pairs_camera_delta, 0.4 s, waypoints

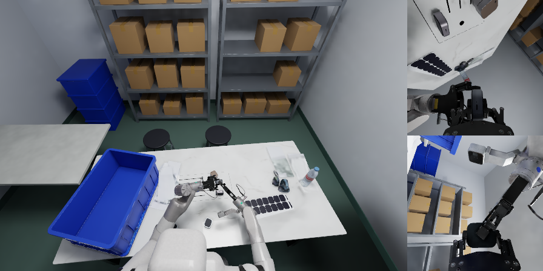R 104 299 1097, -69 -70 16, -3 -20 -98, 57. L 86 292 1093, 78 0 63, -16 -97 20, 22. Camera 1257, -1 -68 -73

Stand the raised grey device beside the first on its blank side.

R: rotation rx=+0.1 ry=+0.0 rz=+0.1 grip=+13 | L: position x=-1 y=+0 z=+1 grip=-11
